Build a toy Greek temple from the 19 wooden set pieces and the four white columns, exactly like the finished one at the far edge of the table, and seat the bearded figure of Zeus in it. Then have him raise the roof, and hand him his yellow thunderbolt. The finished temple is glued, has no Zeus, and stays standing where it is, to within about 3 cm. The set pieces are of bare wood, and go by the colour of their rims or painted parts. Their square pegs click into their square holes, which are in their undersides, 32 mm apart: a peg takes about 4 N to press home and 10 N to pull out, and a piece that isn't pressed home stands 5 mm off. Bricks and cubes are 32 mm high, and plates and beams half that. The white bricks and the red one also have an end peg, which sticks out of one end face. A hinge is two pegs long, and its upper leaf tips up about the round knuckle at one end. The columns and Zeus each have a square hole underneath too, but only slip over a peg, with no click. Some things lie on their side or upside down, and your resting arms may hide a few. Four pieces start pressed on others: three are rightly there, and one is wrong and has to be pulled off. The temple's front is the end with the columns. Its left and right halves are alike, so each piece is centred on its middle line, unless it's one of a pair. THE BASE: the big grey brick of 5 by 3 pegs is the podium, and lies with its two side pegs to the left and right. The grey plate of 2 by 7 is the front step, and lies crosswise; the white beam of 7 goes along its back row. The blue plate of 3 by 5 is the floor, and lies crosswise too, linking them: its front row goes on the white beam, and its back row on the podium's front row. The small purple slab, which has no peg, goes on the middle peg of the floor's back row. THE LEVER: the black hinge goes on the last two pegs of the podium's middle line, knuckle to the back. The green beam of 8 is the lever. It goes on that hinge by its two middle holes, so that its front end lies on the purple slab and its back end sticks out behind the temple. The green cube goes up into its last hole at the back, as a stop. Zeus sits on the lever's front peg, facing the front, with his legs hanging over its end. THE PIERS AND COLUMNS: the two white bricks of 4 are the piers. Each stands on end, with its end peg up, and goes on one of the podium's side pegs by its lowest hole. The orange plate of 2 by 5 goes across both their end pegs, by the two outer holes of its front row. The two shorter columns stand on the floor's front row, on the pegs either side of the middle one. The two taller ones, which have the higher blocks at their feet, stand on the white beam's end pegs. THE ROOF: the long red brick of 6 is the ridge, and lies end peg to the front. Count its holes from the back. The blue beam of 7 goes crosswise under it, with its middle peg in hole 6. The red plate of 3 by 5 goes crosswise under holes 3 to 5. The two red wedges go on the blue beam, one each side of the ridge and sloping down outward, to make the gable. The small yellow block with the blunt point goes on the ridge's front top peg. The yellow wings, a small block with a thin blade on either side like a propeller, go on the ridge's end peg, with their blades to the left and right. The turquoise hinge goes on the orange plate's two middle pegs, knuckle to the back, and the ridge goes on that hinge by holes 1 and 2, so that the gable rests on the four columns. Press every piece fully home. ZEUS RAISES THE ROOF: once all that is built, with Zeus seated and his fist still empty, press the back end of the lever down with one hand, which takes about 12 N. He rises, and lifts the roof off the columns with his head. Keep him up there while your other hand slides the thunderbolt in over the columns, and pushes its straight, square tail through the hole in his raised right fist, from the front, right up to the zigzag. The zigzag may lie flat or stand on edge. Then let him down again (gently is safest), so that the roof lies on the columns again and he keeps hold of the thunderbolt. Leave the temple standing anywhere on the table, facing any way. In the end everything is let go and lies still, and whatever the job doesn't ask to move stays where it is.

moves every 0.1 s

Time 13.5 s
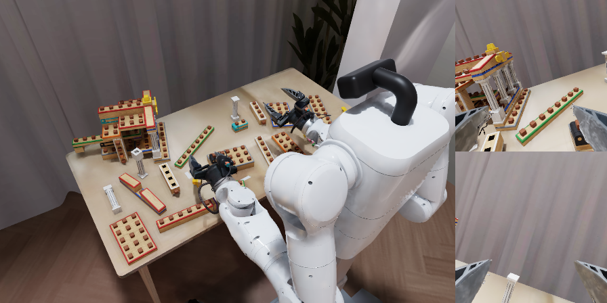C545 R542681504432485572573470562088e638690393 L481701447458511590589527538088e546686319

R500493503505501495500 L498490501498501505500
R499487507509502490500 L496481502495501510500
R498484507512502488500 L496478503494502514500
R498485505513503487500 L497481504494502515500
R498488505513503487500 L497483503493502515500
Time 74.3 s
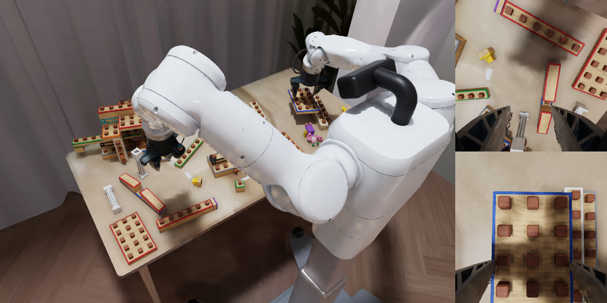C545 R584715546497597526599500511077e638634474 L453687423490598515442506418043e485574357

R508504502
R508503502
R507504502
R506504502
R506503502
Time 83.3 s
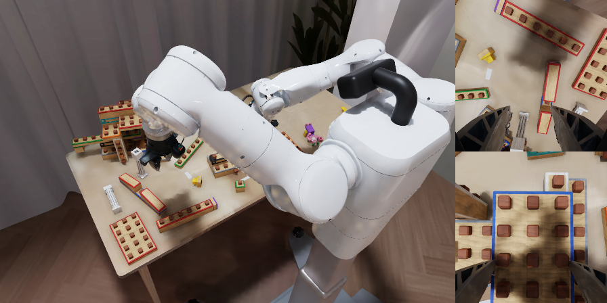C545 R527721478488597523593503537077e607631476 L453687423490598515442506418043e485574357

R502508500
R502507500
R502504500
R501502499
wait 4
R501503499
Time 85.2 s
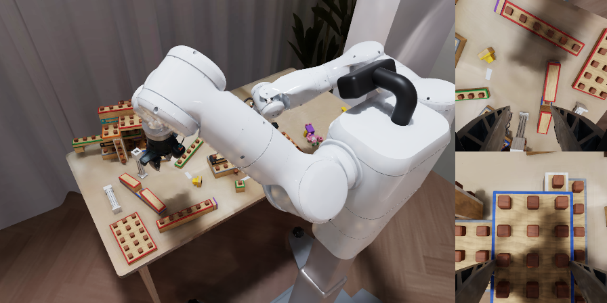C545 R527724478488596523593503537077e607633476 L453687423490598515442506418043e485574357

R501502499
R503504499499500499490
R504507497
R506509496499500498490
R507510496499500497490
R508512495498500497490
R509513495498500497490
R510514494498500497490
R510514494498500497490
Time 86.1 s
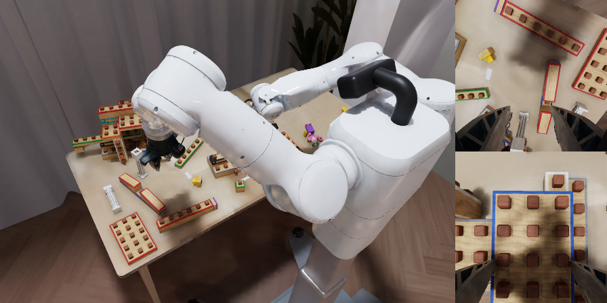C545 R527725478489597523593502537077e606633475 L453687423490598515442506418043e485574357

R511515493498500497490
R512516493498500496490
R512516493498500496490
R512516493498500497490
R512515493498500497490
R512515493497500497490
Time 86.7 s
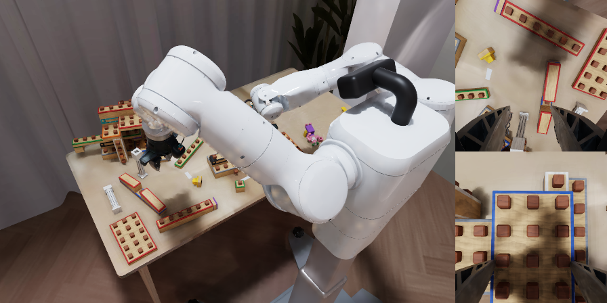C545 R527725478489597523593502537077e606633475 L453687423490598515442506418043e485574357

R512515493497500497490
R512515493498500497490
R512515493498500497490
R512514493498500497490
R512514493498500497490e499501500
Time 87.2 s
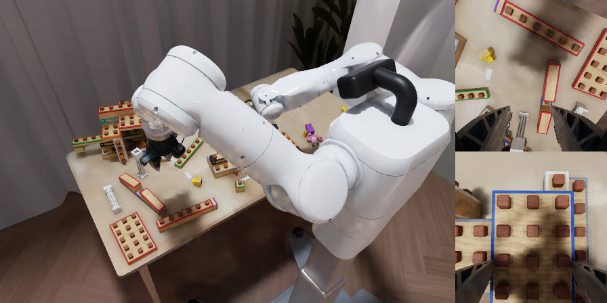C545 R527725478488597523593502537077e606633475 L453687423490598515442506418043e485574357

R512514493498500496490
R512514493497500496490
R507508496499500498490
R501502499500500500490
R502502499
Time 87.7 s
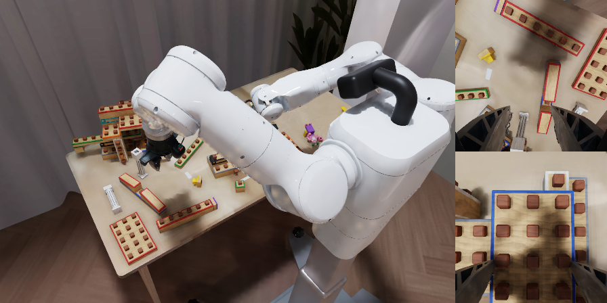C545 R527726478489597524593502537077e606633475 L453687423490598515442506418043e485574357

R502503499
R502503499
R503503499
R503503499
R502503499
R502503499
R502503499
R502503499500500500514 L505507496499494497512
R501502500500500500511 L509514492498488495512
R501502500500500499509 L509517489498486494507
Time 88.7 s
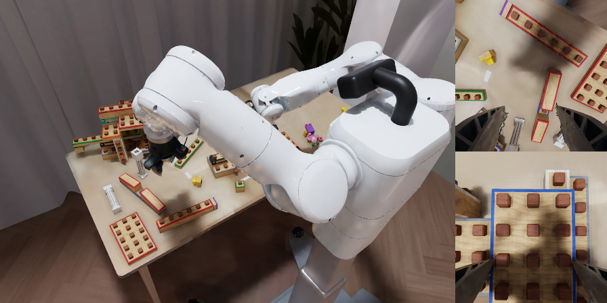C545 R527726478489597524593502537086e606632476 L455690422494599513453508412054e484575358

L510516489498486494500
R502486498500499500500 L509516490498485494500
R504471497500498500500 L509515490498485494500
R510466505502493499500 L507513491499488495500
R517469512504489499500 L507511493499489495500
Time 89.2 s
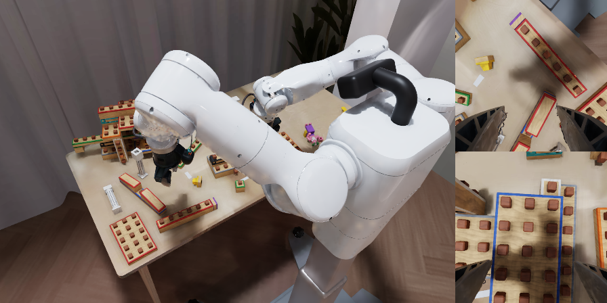C545 R531716478488596524590500543087e610628477 L459697417501600510477510403055e482577359

R520475514504490499500 L506510494498490495500
R522479515504489498500 L505510494498490496500
R525480518505487497500 L505510494499489496500
R521484515504490498500 L505509494499491496500e494507495
R521486514504489499500 L506510493499490496500
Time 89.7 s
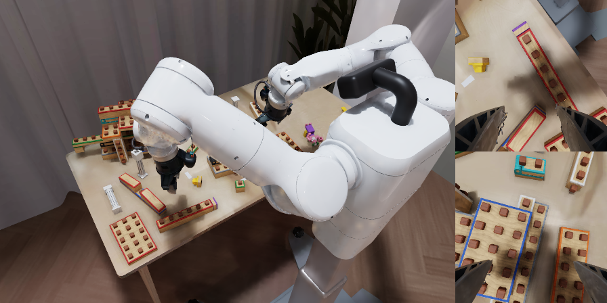C545 R541707486486595529579493561087e623621477 L462702414507599508496509400055e480580359

R525485517504486498500 L507511495499488495500
R521488514503490498500 L506509495499492496500
R520488514503490498500 L505509496499491496500
R524487516504487498500 L506511495499488495500
R520489515504491499500 L505509495499491496500
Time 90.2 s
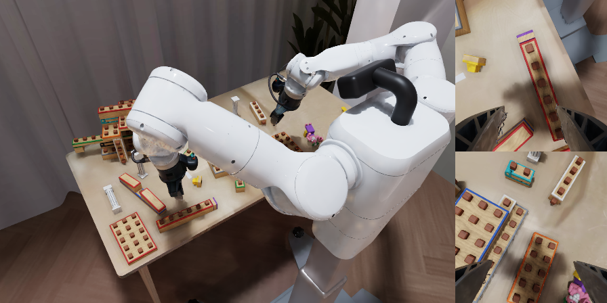C545 R552700494483593532564486576087e638617475 L465707412514599509515507401055e478584358

R520489513503491498500 L504509496499491496500
R524487516504487497500 L505512495499489496500
R521488515503491499500 L505510495499491497500
R521489513502491499500 L505510496499492496500
R522486516504489498500 L505513496499491495500
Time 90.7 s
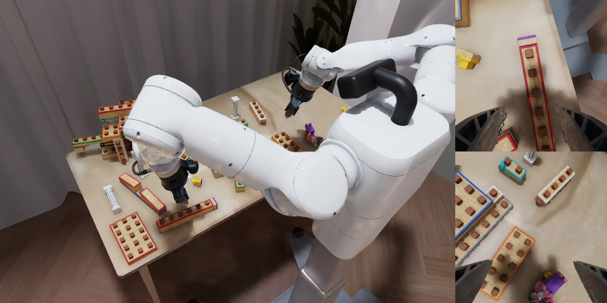C545 R563695501480592533546479586087e651617470 L468712410519598510532503405055e475587358

R522486516504491499500 L504513497499491496500
R517488512502493499500 L503511500500493498500
R515491510502495499500e513481490 L502510501500495499500
R514491511502496499500 L501509500500497498500
R512494508501496499500 L501507501500497499500
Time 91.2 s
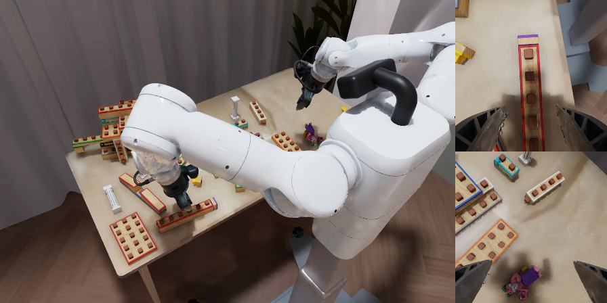C545 R570690506477591534535475590087e659613465 L469717409522597511541501409055e474591358

R510495507 L501505501
R509496506501499499500 L501504501500498499500
R508497505501498500500 L501504501
R508497505501498500500 L501504501500498499500
R507497504501498499500 L501504501
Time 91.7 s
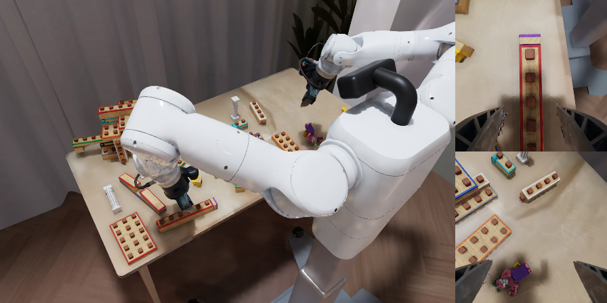C545 R574688509476591534531473591087e662610463 L469720409523597512544500410055e473593359

R506497503 L500504501
R504498502 L500502501
R502500501
hold
hold
L501512502500499499500
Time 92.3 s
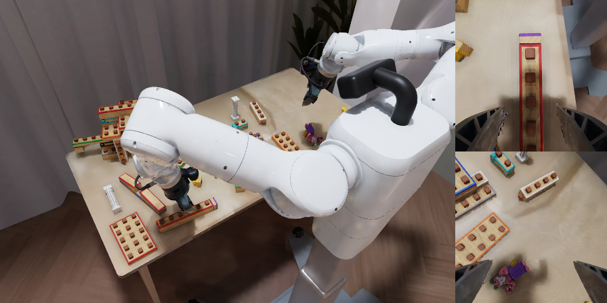C545 R575687510476591535529473592087e662609462 L469722410523597512545500411055e472594360

L502522503
L502518501
L501513502
L501514502
L503514501
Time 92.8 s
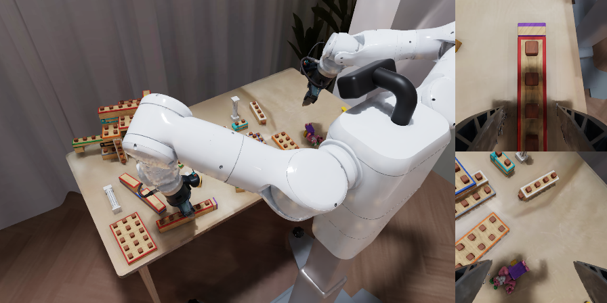C545 R575688510476591535530473592087e662609462 L470730410524596512546500411055e471600364

L502507501
L501506501
L501507501
L502508501
L501507501
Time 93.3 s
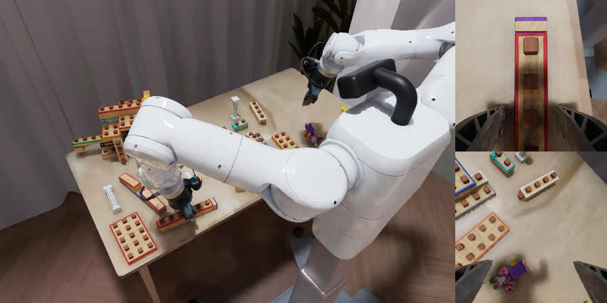C545 R575687510476591535530473592087e662609462 L471734410524596512546500411055e471603365

L501507501
L501507501
L501504501
hold
hold
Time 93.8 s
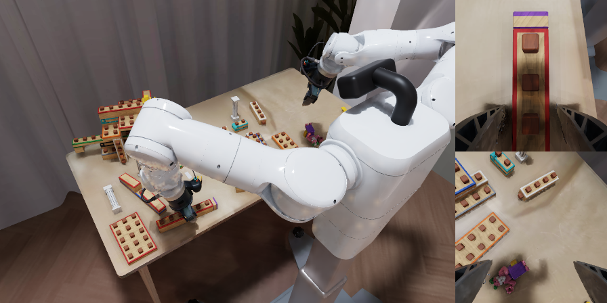C545 R575687510476591535530473591087e662609462 L471736411524596512546500411055e470605366

hold
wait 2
R490493493496503505468 L500500500500499500460
R480487486493507509468 L500500500500499500460
R476482487493508511481 L500500500500499500460
R475482486492508512500 L500500500500500500470
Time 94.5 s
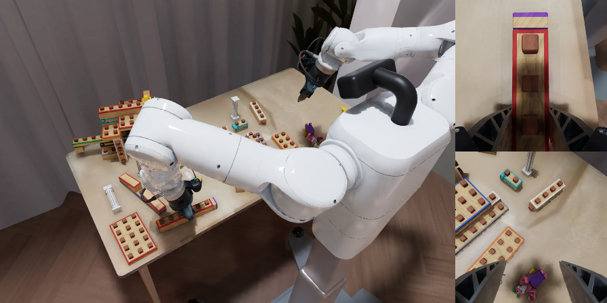C545 R568683504468591528542487590056e662608462 L471736411524596512546500411032e470604366

R476483486492509512500e497490499 L500500500500500500469
R477483487492509511500e497489499 L500500500500500500469
R480485487492508511500 L500485501500499499490
R481486487492508511500 L501470501501499498490
R488490491495505507500 L499476502
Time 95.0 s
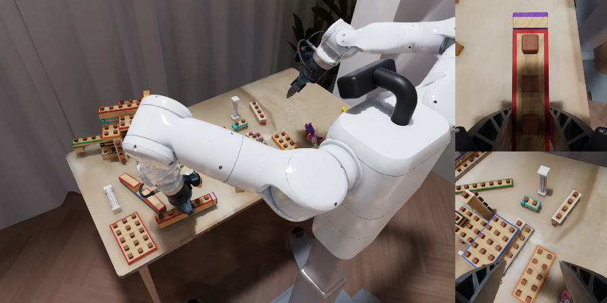C545 R558676498455587521556509583056e662606462 L471730411525596513547500412032e471601364

R489492494496504506500 L505481508501499496490
R487491492495505507500 L510477516502498493490
R487490491495506507500 L510472524504498493490
R492493494497503505500 L505483515502499496490
R491494494497503505500 L506486516502499496490
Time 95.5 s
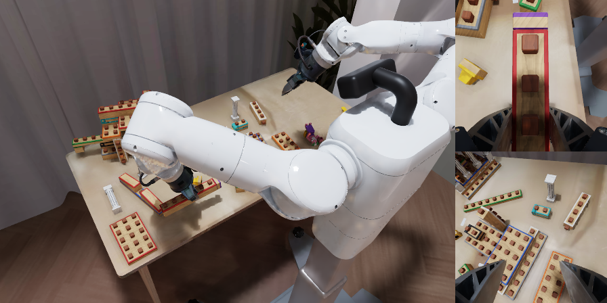C545 R553672494447583518561522576056e662606461 L475719419534593517549498413032e471597361

R488492492495505507500 L511482523503498493490e498503496
R486491490494506508500 L513478529504498492490e498504497
R492494494496503505500 L507487518503498495490
R492495493497503504500 L507488518503498495490
R488493491495505506500 L512484523503497492490
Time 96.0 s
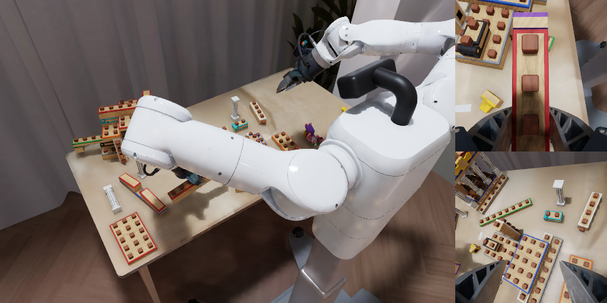C545 R547669491440578517565536568056e662607461 L481711429544587523553496415032e471599361

R486491489494505508500 L514480529504497492490
R491495494496503505500 L508488518503499495490
R491495493496503505500 L508489517502499495490
R488493491495505506500 L511484523503498492490
R486491489494505507500 L513480529504497491490
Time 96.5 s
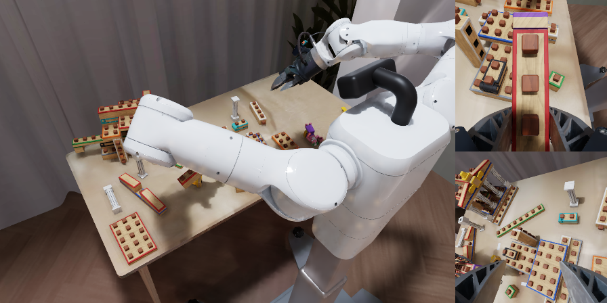C545 R542665488432572516565549558056e662607461 L487703441554579530556493417032e471600364

R491495493497503504500 L507489518503498495490
R490495492497503505500 L508489518503499495490
R486493490494505507500 L512484524503498493490
R484492488493505508500 L514480529504498492490e499510506
R490496492497502504500 L508488518502498495490e498509501
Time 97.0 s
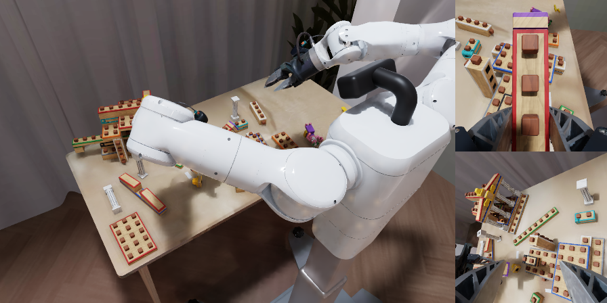C545 R536662484426566516564560548056e662607462 L493696452561570536558491419032e471603368

R489497492497503504500 L508488518502498495490
R484495491495505507500 L512484524503498493490
R483495489494504507500 L513482527504498493490
R488497492496502504500 L508489517502498495490
R489500496498502503500 L507491514502499496490
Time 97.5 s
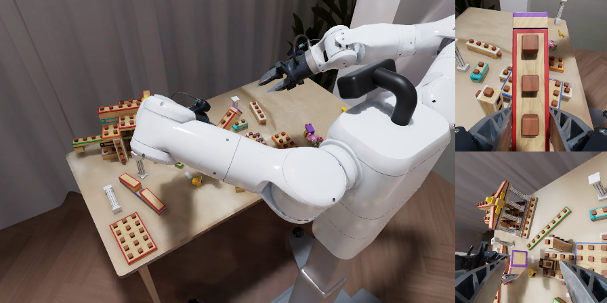C545 R530660482422560517561569539056e659606463 L498689463567562541560488421032e471606371

R488503497498502503500e492506507 L507491514502499497490
R488505496497501502500e492507507 L507490514501499497490
R490504498497501502500 L505492511501499497490
R492502499498501502500 L504494509
R494502498499501502500 L503495507501500499490
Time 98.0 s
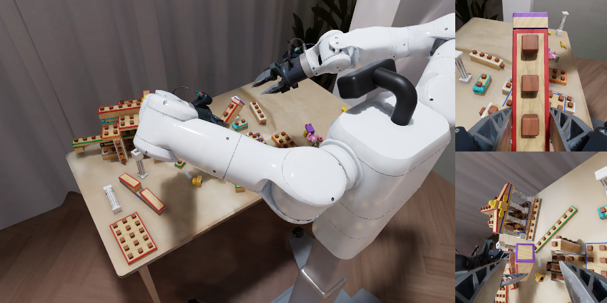C545 R525661481420557518560573534056e656607466 L501685468569558544561487421032e472607374

R494501498 L503495506501500498490e499505501
R494502497499500501500 L503496506e499506501
R494501498499501502500 L502496506
R494501499 L503496506501500499490
R496501498e498507503 L502498503
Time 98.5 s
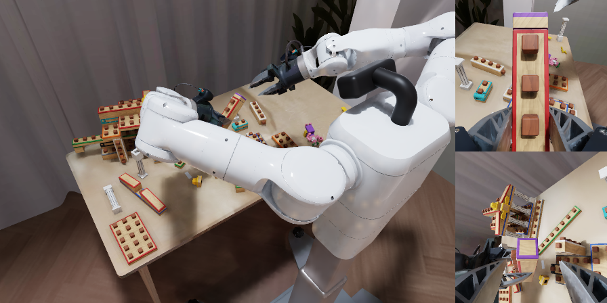C545 R523662481419556518559574533056e654607467 L502683471570556544561486422032e472608375

R498500498e500508502
hold
hold
hold
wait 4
R491506500
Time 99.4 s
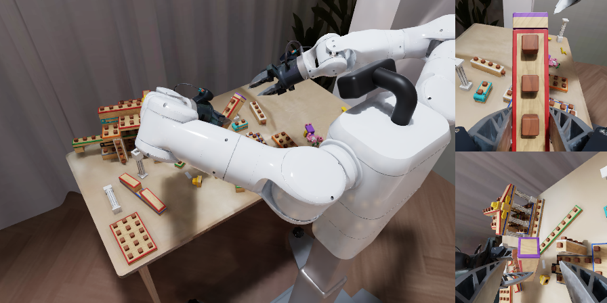C545 R522662481419555518558575533056e653609468 L502683471570555545560486422032e472608375

R485510500499500500500
R488509500
R490507502
R489507503e490507506
R490507502e491509506
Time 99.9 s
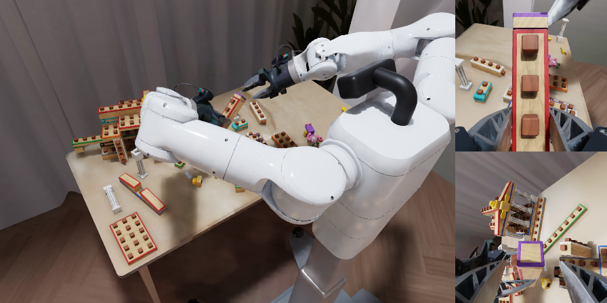C545 R516666481419556518558575532056e647610471 L502683471570555545560486422032e472608375

R494504501
R495503501
R495503502
R494504502
R493504502
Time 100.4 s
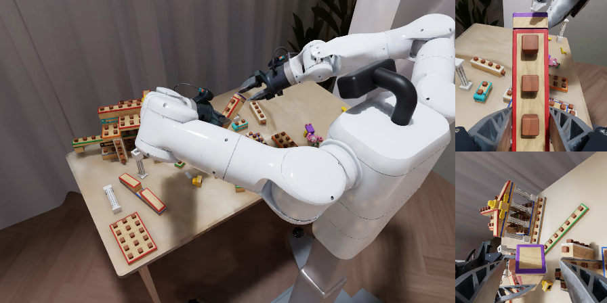C545 R513668482419556517558575532056e644611472 L502683471570555545560486421032e472608375

R493504502e494509503
R496503501e498510502
R498502500
hold
hold
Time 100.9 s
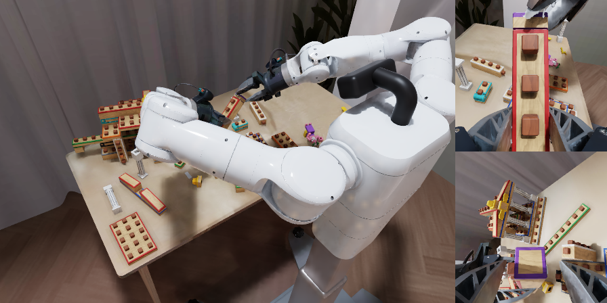C545 R512669482419556517558575532056e643613473 L502683471570555545560486421032e472608375

hold
hold
R500500500500500500460
R500500500500500500460
R500500500500500500460
R501501500500500500470
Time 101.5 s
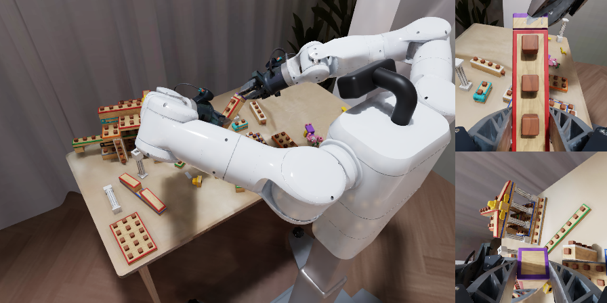C545 R512669482419555517558575532031e643613473 L502683471570555544560486421032e472608375

R501501500500500500470
R500501500500500500470
R500501500
R500501500
R500500500
hold
R501498503 L498503498
R501496506500501501490 L497505497499499501490
R501494509501502501490 L495508495498499501490
R501493511502503501490 L493510494497500501490
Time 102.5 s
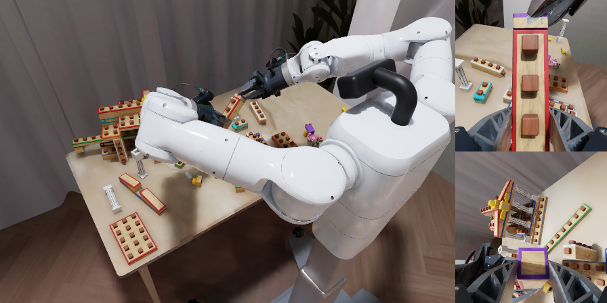C545 R512668482418555517558575532031e643613473 L502683471570555545561487422032e472608375

R501493511502503501490 L493511493497500501490
R502492512502503501490e505505499 L493511493498499502490
R502493505e505506499 L498506496
R502494501499499501490 L498504497
R502494500 L498504497
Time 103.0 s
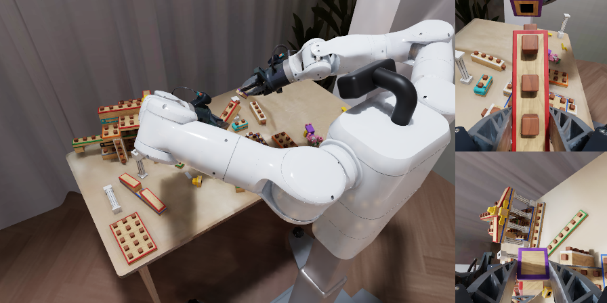C545 R513667485419555519558575532031e645615472 L500686469569557544561486422032e472609374

R502496499499499500490 L498502498501500499490
R503497496499498499490 L500499499
R501496497
R499495499
R498495500
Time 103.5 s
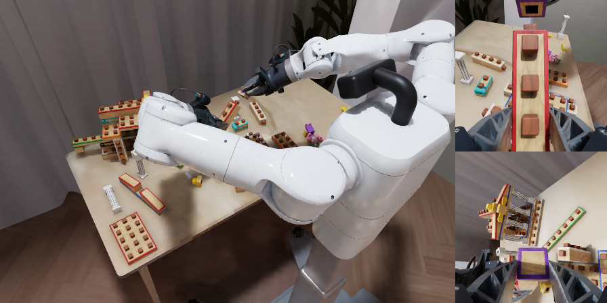C545 R515667485419556517559574531031e646615472 L500686469570556545561486422032e471609373

R498495500
R499495500
R499497499
hold
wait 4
R508495507502501498490 L492510491500501502490
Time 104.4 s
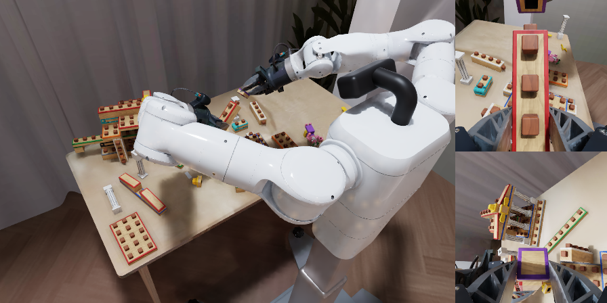C545 R515666485419556518559574532031e646614472 L499686468570556545561487422032e471609373

R515490514503501496490 L484520482499503504490
R511490511502501498490 L487518484498502503490
R505506503504502497490 L490516482498502505490
R504523496506502493490 L490518475498504508490
R504532491506502490490 L488521470496505510490
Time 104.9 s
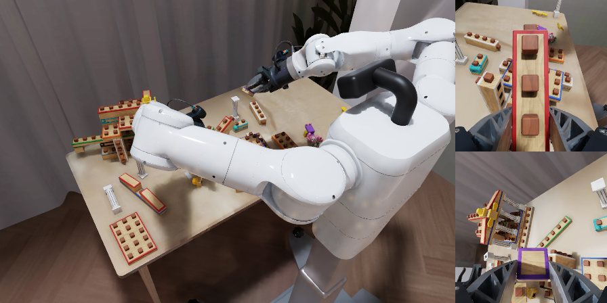C545 R519667488424560524565568535031e647613471 L494694460567563540558490419032e470610370

R502521494503501494490e491508504 L494513482498503506490
R501519493503501494490e490509505 L495512481498503506490e497500489
R501523494505502493490 L492518472497505509490e497498486
R499526490506501491490 L492518471496505510490
R501529491506502490490 L492518470496506511490
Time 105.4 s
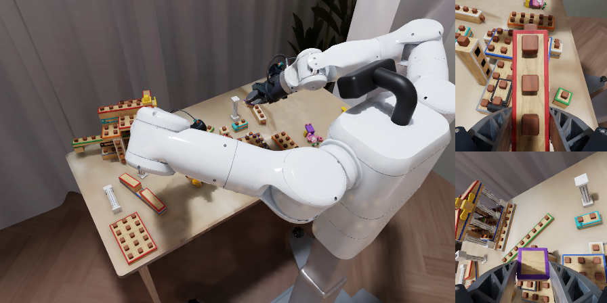C545 R519679485435568535576553539031e638615475 L489703446557576530552495415032e469607364

R501528491507502490490 L492519468496506511490
R501527491506502491490 L493518469496505510490
R500526491506502491490 L493519470496505510490
R501527493507503491490 L493520469496506511490e498499486
R501526493506502491490e469510503 L493519469496505510490e498500486
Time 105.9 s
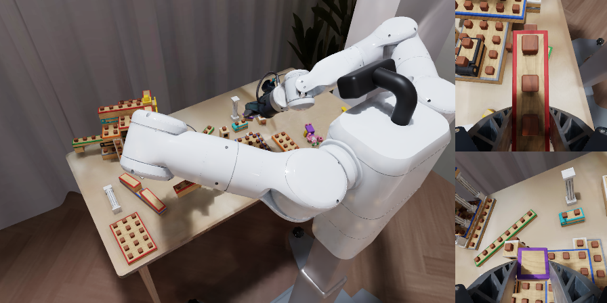C545 R519691482448572546585535540031e622616477 L485713430543588520544499410032e469604359

R502527493506502490490e469512501 L494519471497505509490
R500526493506503491490 L493522471496505510490
R500527492506502491490 L494524469495505510490
R501518496504501494490 L497514481497503505490
R501519496504502494490 L499519488498502503490
